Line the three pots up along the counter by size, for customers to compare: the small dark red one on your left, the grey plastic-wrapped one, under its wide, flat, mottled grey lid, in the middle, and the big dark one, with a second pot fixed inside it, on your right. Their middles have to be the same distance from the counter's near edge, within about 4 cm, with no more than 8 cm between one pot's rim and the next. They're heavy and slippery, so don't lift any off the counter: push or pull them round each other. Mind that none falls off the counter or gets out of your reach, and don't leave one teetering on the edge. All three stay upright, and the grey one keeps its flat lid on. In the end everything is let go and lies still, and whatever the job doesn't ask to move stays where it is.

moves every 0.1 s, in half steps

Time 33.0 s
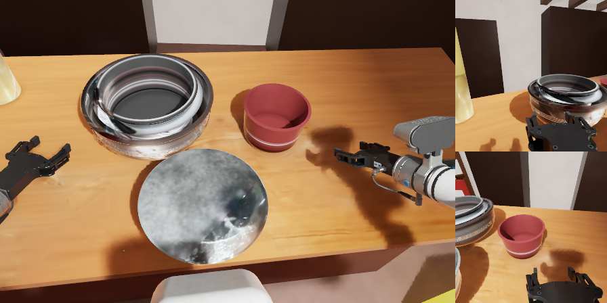C552 R578632360472559576594501534062e611627269 L421628352521525595597503478062e420647241

R482500509496496498484 L494498510498506508500
R463500516492494494484 L487496521495510514500
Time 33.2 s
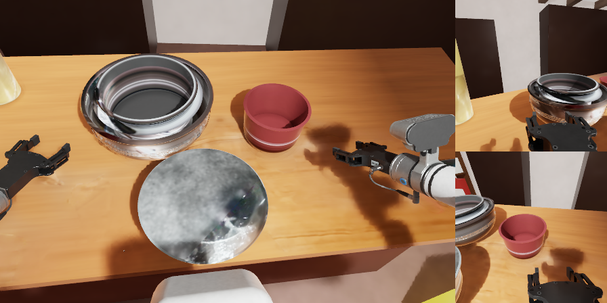C552 R575632361472560574594501535052e611626272 L420628353522526594597506476062e417645242

R441496527487486487490 L481492529493516524500
R426494535481480481500 L481492533493522532500
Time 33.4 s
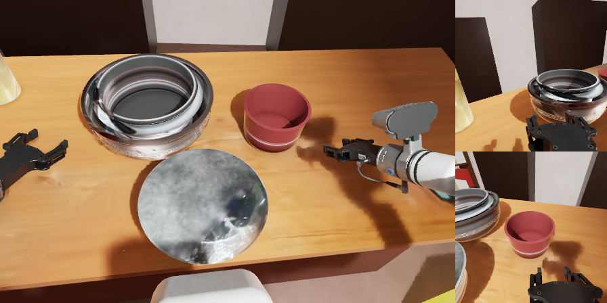C552 R571633362471564571592499538047e610623277 L419628355524530592595511471062e413642245

R410490544477470477500 L476490535494528538500
R402488548475464477500 L476490537494534540500
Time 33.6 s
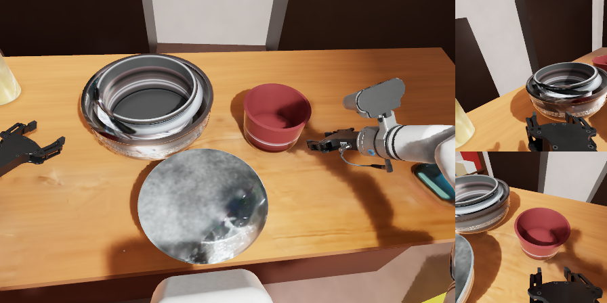C552 R559633368470575559586495551047e605611291 L416627359531537588587526459062e404634251

R396484549475460479500 L474488537498536540500
R392484549477458481500 L474486537502536538500
